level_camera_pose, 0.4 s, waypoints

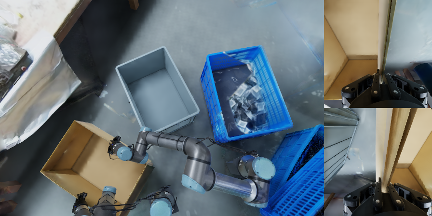R -430 1345 136, -53 79 29, -48 0 -88, 11. L -624 1343 -217, -53 79 30, -49 0 -87, 13. Camera 1728, -5 96 27, 100 6 0
R392836284447579529452500412011 L344836196447579530451500413013

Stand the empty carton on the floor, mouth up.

R392838284446579529452500412000 L344838196446579530451500413000
